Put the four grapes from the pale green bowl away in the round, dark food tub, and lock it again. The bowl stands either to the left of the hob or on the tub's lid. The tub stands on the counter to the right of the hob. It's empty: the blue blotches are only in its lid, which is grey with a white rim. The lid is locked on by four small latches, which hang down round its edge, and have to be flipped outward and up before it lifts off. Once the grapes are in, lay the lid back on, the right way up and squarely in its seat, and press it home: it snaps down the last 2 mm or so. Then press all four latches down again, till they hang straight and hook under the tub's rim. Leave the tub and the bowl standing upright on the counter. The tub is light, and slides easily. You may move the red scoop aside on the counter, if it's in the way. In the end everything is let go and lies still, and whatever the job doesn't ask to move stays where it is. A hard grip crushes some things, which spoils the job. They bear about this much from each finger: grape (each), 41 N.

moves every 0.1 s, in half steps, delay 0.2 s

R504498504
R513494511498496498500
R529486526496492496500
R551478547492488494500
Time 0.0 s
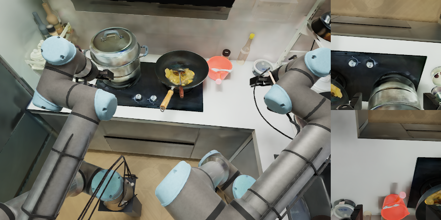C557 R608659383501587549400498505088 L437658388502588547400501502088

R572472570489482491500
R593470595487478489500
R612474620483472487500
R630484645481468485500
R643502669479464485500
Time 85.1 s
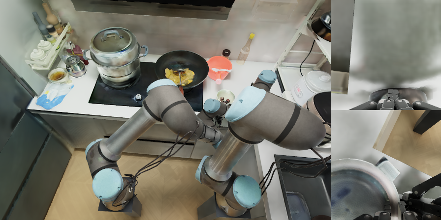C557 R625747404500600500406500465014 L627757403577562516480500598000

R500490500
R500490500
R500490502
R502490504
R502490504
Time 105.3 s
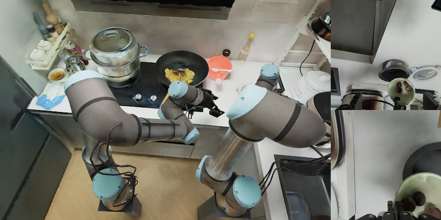C557 R657729416544588518410544504006 L579708390577562516480500598087

R484506463546500458495
R482506471534500468495
R481504473532500470495
R481504475531500472495
R483506477529500474495
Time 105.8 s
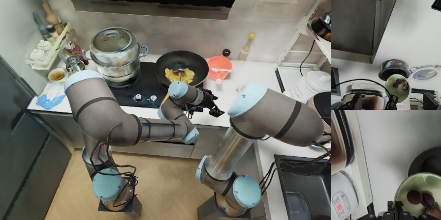C557 R656730411560571536421559516006 L579708390577562516480500598087

R483506477529500474495
R483504479527500475495
R483504479525500477495
R485502481523500479495
R485500483521500479495
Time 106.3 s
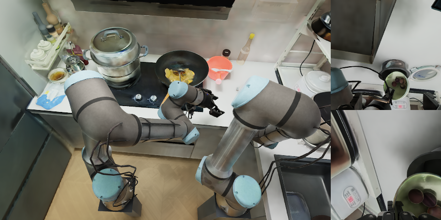C557 R653731408569556546429566526006 L579708390577562516480500598087

R487500483521500481495
R487498485521500481495
R491498488515500485495
R491498488515500487495
R493496490513500487495
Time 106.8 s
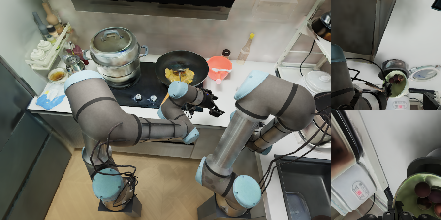C557 R651731406574543552437570533006 L579708390577562516480500598087

R493496490513500487495
R493496490513500487495
R493496490513500487495
R493496490511500489495
R494496492511500489495
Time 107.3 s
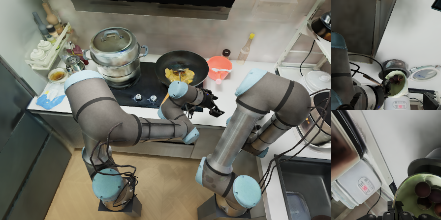C557 R650731405577534555441571538006 L579708390577562516480500598087

R494496492511500489495
R494496494511500489495
R496496494510500491495
R496496494510500491495
R496496494510500491495
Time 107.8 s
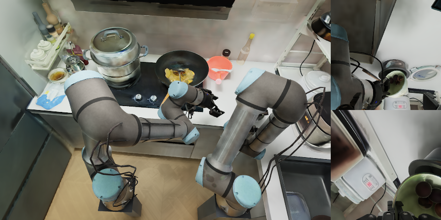C557 R649731404578526556445572542006 L579708390577562516480500598087

R496496494510500491495
R496496492510500491495
R496496492510500491495
R496498492510502491495
R496498494508502494495
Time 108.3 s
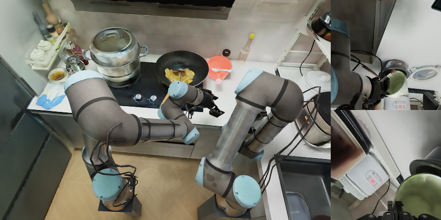C557 R648731403579520558448572546006 L579708390577562516480500598087

R498498496506502496495
hold
hold
hold
hold
